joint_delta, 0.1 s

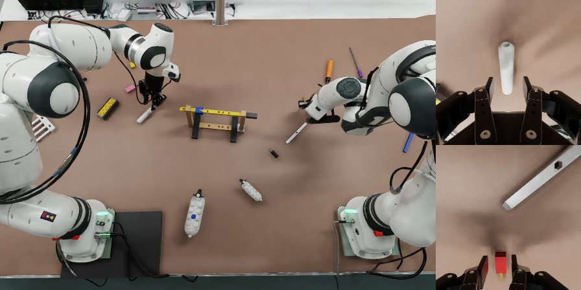R joints 44 24 -34 -145 -62 191 -106, 470 -373 29, 33 2 -94, -7 100 0, 34. L joints -19 37 -10 -102 14 108 5, 470 323 52, -38 32 -87, -65 -76 1, 44. Camera -85 30 1055, 34 0 -94, -1 -100 0

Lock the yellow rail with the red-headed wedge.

R509527492515506512505501 L500500500500500500500499
